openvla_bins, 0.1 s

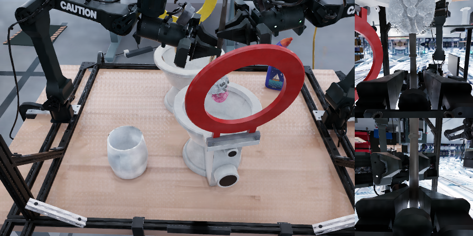R 104 -203 722, -97 22 -4, 18 66 -73, 13. L 98 -174 750, 96 28 -1, 21 -67 72, 34. Camera 741, 0 -74 -67

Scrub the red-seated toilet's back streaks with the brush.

128 128 128 128 128 128 0 129 129 128 128 128 129 0
